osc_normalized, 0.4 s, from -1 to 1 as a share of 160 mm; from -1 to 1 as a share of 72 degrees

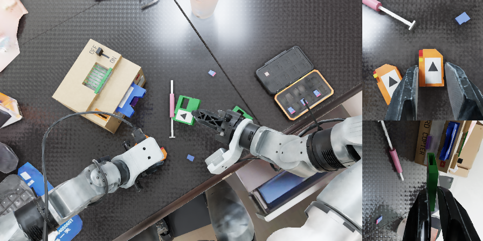R 265 -121 97, 70 60 -39, 17 39 90, 8. L 222 -8 17, 11 -63 -77, -98 -18 1, 25. Camera 142 -47 720, 19 -6 -98, -35 -94 -1

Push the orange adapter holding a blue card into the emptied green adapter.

[0.000, 0.000, 0.000, 0.000, 0.000, 0.000, 1.00, -0.057, 0.005, 0.090, 0.005, 0.000, 0.139, 1.00]
